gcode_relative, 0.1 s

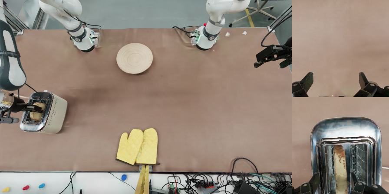R 649 -631 205, -1 0 -100, -4 -100 0, 59. L 547 483 503, -4 4 -100, -4 -100 -3, 85. Camera 826 28 938, -33 -2 -94, 0 100 -2

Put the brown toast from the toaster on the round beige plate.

T1 G91 G1 X0.2 Y0.1 Z-0.7 A-0.1 B-0.2 C0.0 S19.7
